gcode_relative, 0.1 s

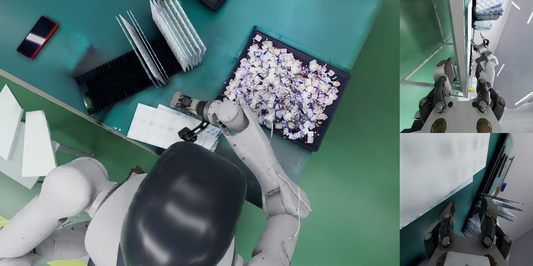R 359 205 34, -10 81 -58, -7 58 81, 60. L 82 208 10, 99 4 -12, 12 0 99, 47. Camera 133 -14 1195, 15 8 -99, 50 -87 0

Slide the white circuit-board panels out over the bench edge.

T1 G91 G1 X-0.4 Y0.9 Z0.0 A0.0 B0.0 C0.0 S60.1
T2 G91 G1 X0.0 Y0.0 Z0.0 A0.0 B0.0 C0.0 S46.2
